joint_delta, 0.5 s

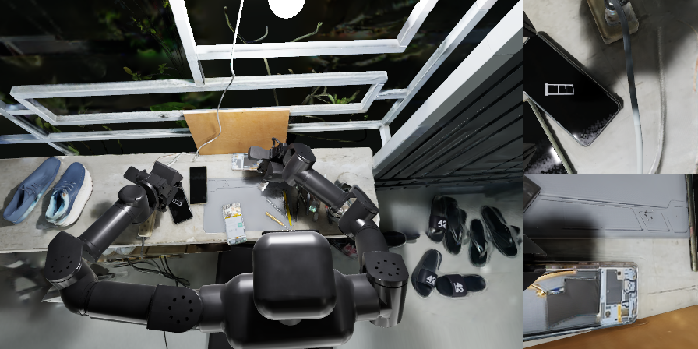R joints -39 -12 56 -76 10 46 60, 490 31 17, 5 48 -88, 100 -10 0, 3. L joints -82 80 -110 -109 170 -2 66, 372 389 83, 0 0 -100, 86 -51 0, 95. Camera 68 53 1216, 32 -2 -95, -7 -100 0

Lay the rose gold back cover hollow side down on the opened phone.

R497475501402506579527497 L500500500500500500500501
